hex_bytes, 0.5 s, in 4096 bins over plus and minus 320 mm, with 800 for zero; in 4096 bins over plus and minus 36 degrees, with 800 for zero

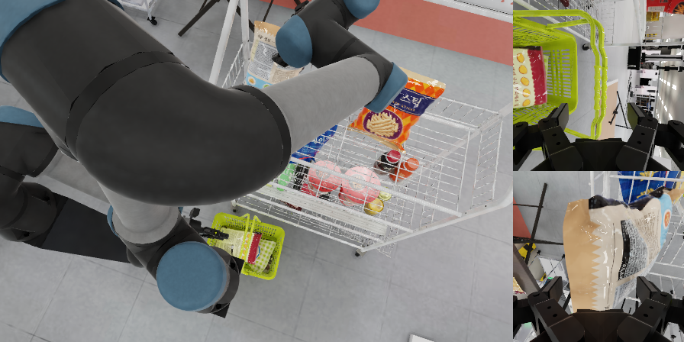R 64 657 575, -40 84 37, -33 25 -91, 85. L -138 1360 188, 91 35 -19, 35 -93 -7, 68. Camera 1710, 0 94 33, 100 0 0

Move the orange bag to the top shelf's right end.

8008057497F78037FD00280080080080080080032B
